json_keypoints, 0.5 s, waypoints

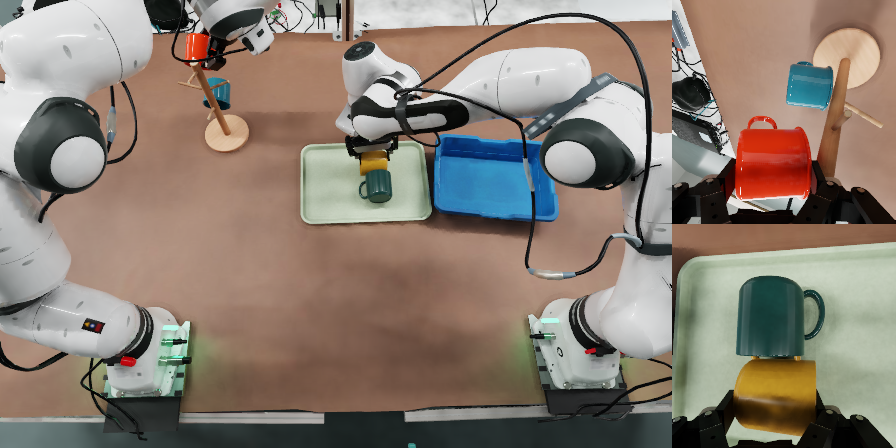R 467 -63 51, -18 -16 -97, -5 99 -15, 73. L 647 364 289, 22 62 -75, -95 -5 -32, 71. Camera -116 36 1043, 37 1 -93, -2 -100 -2
{"right": {"points": [489.1, -44.4, 167.1, 469.4, -109.1, 57.7, 464.8, -17.8, 43.6]}, "left": {"points": [620.5, 289.4, 379.1, 603.8, 361.4, 274.2, 689.9, 365.9, 303.0]}}

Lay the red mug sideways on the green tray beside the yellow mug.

{"right": {"points": [486.9, -47.2, 164.0, 465.9, -92.1, 51.6, 463.4, -40.5, 43.6]}, "left": {"points": [621.7, 288.3, 378.2, 623.6, 361.3, 279.6, 672.2, 363.9, 295.7]}}
